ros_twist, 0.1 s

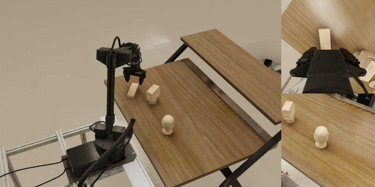R 220 274 63, 1 2 -100, 72 -69 -1, 49. Camera -220 -685 869, 34 69 -64, 90 -44 0

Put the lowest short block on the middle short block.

twist: {linear: {x: 0.001, y: 0.012, z: -0.027}, angular: {x: -0.02, y: -0.01, z: 0.08}}
gripper: {position: 0.050}
